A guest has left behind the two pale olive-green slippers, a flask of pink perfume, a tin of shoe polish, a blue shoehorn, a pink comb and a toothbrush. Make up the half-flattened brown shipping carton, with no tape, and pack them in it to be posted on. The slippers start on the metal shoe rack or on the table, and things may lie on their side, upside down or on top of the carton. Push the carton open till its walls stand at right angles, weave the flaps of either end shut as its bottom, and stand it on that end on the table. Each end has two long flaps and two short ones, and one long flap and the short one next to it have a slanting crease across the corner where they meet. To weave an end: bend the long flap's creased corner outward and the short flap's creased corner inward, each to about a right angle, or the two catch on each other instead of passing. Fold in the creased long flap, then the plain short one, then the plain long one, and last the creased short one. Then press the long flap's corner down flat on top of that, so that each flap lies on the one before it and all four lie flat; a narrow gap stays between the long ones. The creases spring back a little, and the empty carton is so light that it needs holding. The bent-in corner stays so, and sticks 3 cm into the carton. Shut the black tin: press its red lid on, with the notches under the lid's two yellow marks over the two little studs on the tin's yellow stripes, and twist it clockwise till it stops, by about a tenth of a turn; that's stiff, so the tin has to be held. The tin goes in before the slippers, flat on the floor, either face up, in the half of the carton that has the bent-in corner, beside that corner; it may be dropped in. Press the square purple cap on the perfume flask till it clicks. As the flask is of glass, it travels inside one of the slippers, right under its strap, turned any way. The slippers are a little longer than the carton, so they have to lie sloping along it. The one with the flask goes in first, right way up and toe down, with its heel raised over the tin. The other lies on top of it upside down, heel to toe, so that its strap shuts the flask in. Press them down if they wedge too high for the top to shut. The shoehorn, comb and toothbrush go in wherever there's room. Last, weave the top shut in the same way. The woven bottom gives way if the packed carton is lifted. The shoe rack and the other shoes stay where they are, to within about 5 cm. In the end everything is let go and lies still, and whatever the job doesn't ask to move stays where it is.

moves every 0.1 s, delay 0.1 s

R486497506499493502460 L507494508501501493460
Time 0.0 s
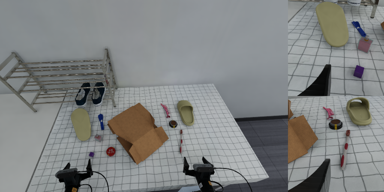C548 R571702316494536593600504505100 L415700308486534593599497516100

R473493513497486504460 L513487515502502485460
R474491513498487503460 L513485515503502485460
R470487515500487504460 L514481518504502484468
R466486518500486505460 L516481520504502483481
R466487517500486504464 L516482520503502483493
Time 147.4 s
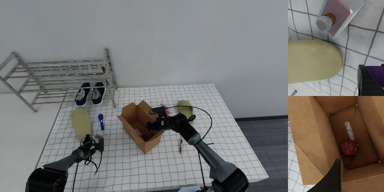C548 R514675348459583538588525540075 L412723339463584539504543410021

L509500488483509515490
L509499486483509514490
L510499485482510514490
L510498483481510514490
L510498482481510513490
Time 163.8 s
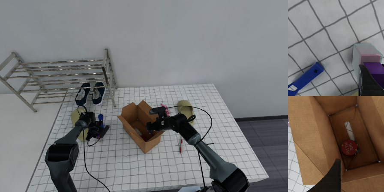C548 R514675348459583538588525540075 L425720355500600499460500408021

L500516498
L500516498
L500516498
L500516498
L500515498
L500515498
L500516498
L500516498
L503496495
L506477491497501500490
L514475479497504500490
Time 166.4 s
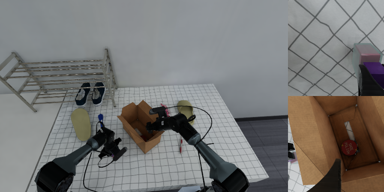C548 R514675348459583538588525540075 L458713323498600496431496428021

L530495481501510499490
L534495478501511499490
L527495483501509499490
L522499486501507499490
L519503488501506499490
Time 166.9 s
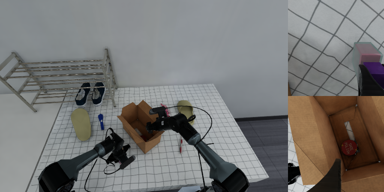C548 R514675348459583538588525540075 L469713315498600497422496437021

L518505490501505499490
L515506491500504499490
L510505493
L506506496
L503507498
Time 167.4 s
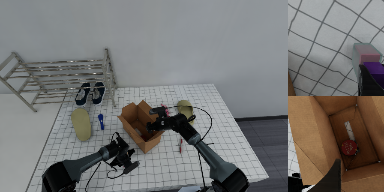C548 R514675348459583538588525540075 L474716312498600497419496442021

L502508499
L502508499
L502508500
L502507500
L502504500
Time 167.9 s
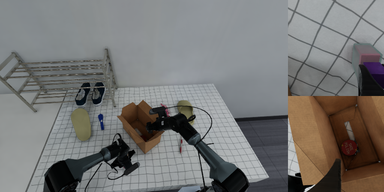C548 R514675348459583538588525540075 L474719311498600497419496442021

L502501499
L502500499500501500523
L502500499500501500523
L502500500500500500518
hold
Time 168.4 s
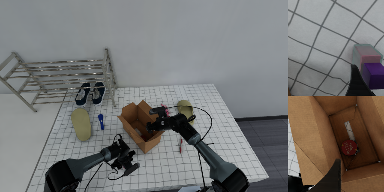C548 R514675348459583538588525540075 L474720311498600497418496442043

hold
hold
hold
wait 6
L498485500500498499500
L496470501500496499500
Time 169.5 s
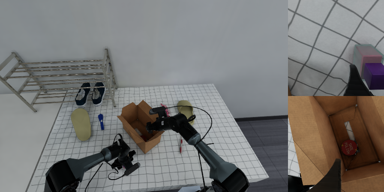C548 R514675348459583538588525540075 L475719312498600497419497442043

L496470501500496499500
L488478502501490500500
L482488503501483500500
L477493505502478500500
L474498505501476500500
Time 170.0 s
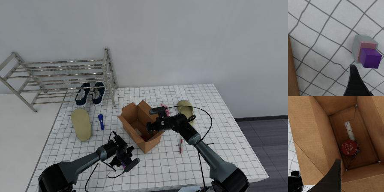C548 R514675348459583538588525540075 L472711314501600500429501430043

L473501504502475500540
L474502505502475499540
L475502504503475498540
L476502505503475498522
L476502505504475498510
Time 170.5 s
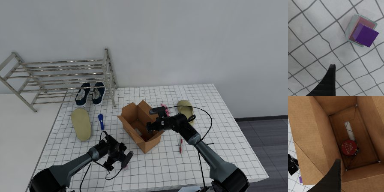C548 R514675348459583538588525540075 L462712315501600502457502410097

L477502505504475498500
L478502507504475498500
L479502508503475498500
R494490497497505505470 L481501510503475497500
R489480494494510510470 L482501511504475497500
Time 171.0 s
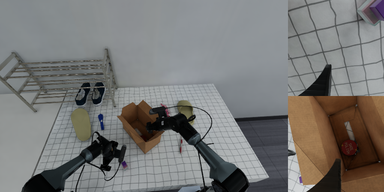C548 R513674348459583538588525539062 L454713319501600507490507401099

R479479490489514513484 L483501512504475497500
R471484486486515514500 L483501514504475497500
R463494483483514512500 L484500516504475498500
R459501483482513511500 L484500517504476498500
R470504487486509507500 L488500512503483498500
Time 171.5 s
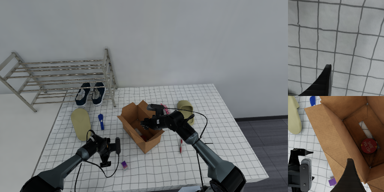C548 R501667343452581535588545516046 L448713324501599512525512404099

R471505485487509506500 L489500513502484498500
R467506483486510506500 L489500515503483498500
R470506484487509505500 L491500514503484498500
R469507482487509504500 L490500515503484498500
R468508480486510504500 L488500516503483498500
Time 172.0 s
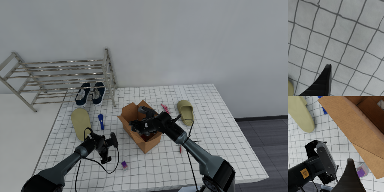C548 R488668337449582527584554497046 L444713329500599515545514412099

R471508482487510503500 L489500515503484498500
R471509479487510503500 L488499516503483498500
R470510477487510502500 L487499516503483497500
R472509478488509502500 L487499515503484497500
R472511476487510501500 L487500515504483497500
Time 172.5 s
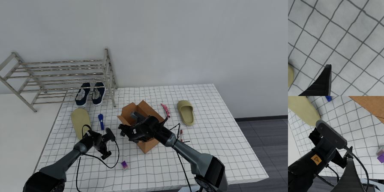C548 R474670327448583520579556476046 L439713334499598518565514425099

R471512474486510501500 L486500516504482498500
R474512476487510500500 L487500515504484498500
R476515474487511499500 L485499515504483498500
R477518472486511498500 L484499516504482497500
R481517475488510498500 L485499514503484497500
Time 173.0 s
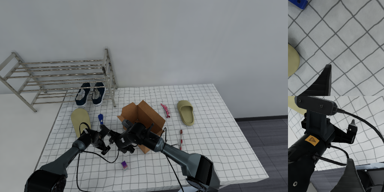C548 R463674317448585513573551455046 L434714339497598521581515443099

R484523476487511496500 L484499515504483497500
R486529476485512495500 L482500515504481497500
R491525482488510495500 L485500513504484498500
R498531486489510493500 L484499513504483498500
R503537488488510491500 L482499514504482497500
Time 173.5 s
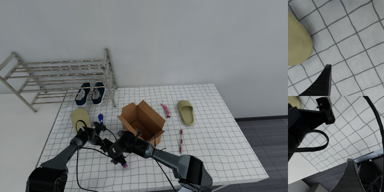C548 R457683308453588506567540438046 L428714344495597524592514464099

R505535490489509491500 L484499512504485497500
R512540493489508489500 L483499512504485498500
R517543494489508488500 L483499512504484498500
R520544495488508488500 L483499512504484498500
R523545496488509488500 L481499512505483497500
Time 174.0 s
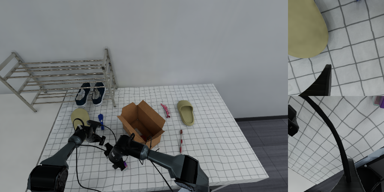C548 R460696306465594500564524427046 L421714348492596526598512486099

R525545498488510487500 L480499512505483497500
R524542498489509488500 L481499512505484497500
R517529499492506492500 L478499513505482497500
R511517499495504495500 L475499513506479497500
R506508499497502498500 L473499513506478497500
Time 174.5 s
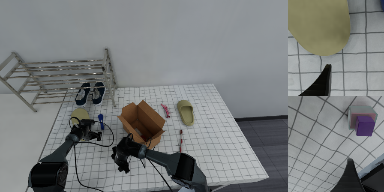C548 R467708306476597493559509420046 L413715351489595529599508511099

R505506499497502498500 L475499511506480497500
R505506499498502498500 L479498510505484497500
R505505499498502498500 L486498507504490499500
R504505499 L488498506503492499500
R503503499 L488498505503492499500
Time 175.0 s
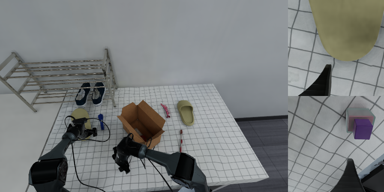C548 R467709305477597492558507419046 L406715354486594531595504531099

R502502499 L488498505503492499500
L487498505504492499500
L488498505504492499500
L488498506503492499500
L490499504502494500500
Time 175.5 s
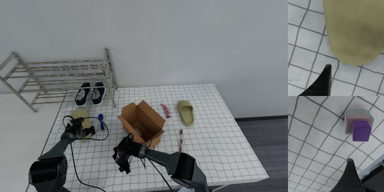C548 R468710305477597492558507419046 L403715355484594532591501541099

L493498503502497500500
L495498502
L496498502
L497498502
L497498502
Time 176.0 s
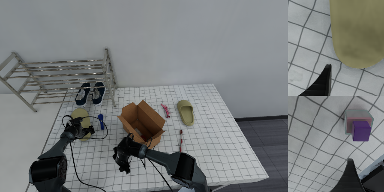C548 R468710305477597492558507419046 L401715355484593532590501544099

L498499501
hold
hold
hold
hold
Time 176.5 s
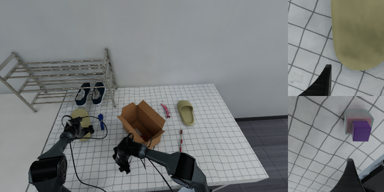C548 R468710305477597492558507419046 L401715356483593533590500544099

R504507506498499499500
R508513511496498498500
R511516514496497498500
R511515513496497498500
R509512509497497498500
R506510505498497498500
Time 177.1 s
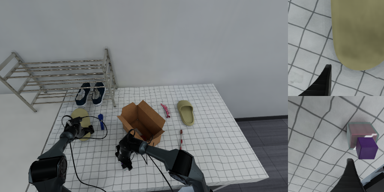C548 R471715310479597487558502419046 L401715356483593533590500544099

R504509502
R503508501
R503508501
R502508502
R501508502
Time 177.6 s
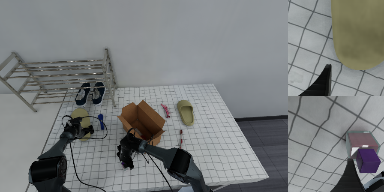C548 R473719310482597485560498420046 L401715355483593533590500544099

R500505502
R499502503
R498500503
R498500502
R498499502
R498499502
R499499502
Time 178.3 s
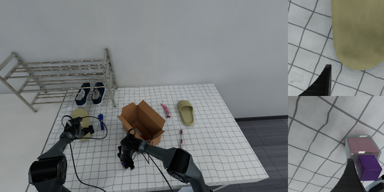C548 R473720311482597485560498420046 L401715355483593533590500544099

R499499502
hold
R499499500499500500460
R499499500499500500460
R499499500499500500469
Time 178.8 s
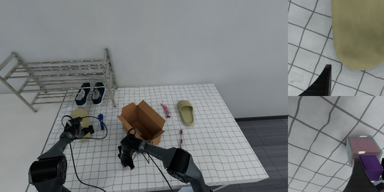C548 R473720311482597485560499420022 L401715355483593533590500544099

R499499501500500501479
R499499500500500500479
R500499500500500500479
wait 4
R492482498501501504490
R483466496502501508490
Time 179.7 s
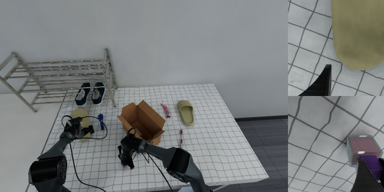C548 R472720311481597485560499420022 L401715355483593533590500544099

R471465491501502511490
R463470486500503513490
R458478481498503514490
R469486485499502510490
R467487487499502511490
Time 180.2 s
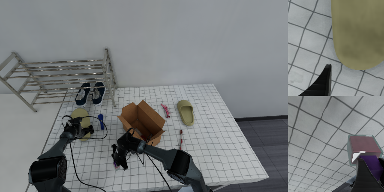C548 R460710307467593485557507418022 L401715355483593533590500544099

R464485486498503511490
R458482484498504514490
R467485487499503511490
R463473490499504515490
R458460493499505518490
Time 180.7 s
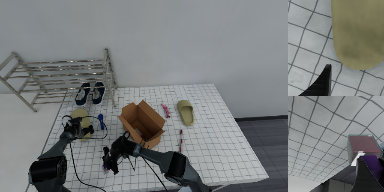C548 R447706302455588484553512416022 L401715355483593533590500544099

R462444505502506521490
R471435515504506521490
R486432524507506519490
R496428531509506518490
R506426537510507517490
